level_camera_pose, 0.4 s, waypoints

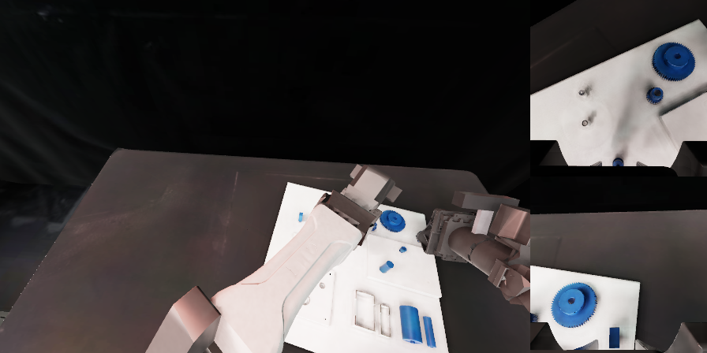R 405 506 223, 9 64 77, 99 0 -12, 40. L 193 508 238, 41 80 44, 73 0 -68, 37. Camera 550, 2 78 63, 100 -2 0
R601627306509564577599500488040 L548627309541580544573500432037

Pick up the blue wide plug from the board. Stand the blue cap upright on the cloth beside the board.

R601629307508564577599501489040 L548631310540581544574500433037
